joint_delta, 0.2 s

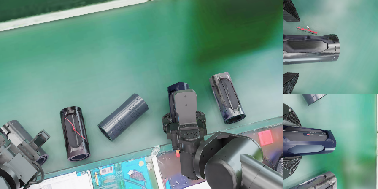R joints -11 -23 40 -86 -56 22 -52, 469 -193 54, 63 -20 -75, -20 -97 10, 61. L joints -27 32 -50 -71 95 14 48, 497 246 33, 44 10 -89, 46 -88 13, 101. Camera 156 15 976, 40 -12 -91, -28 -96 0

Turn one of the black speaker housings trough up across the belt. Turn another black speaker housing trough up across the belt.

R528459473477464465593481 L526532525496534504406499
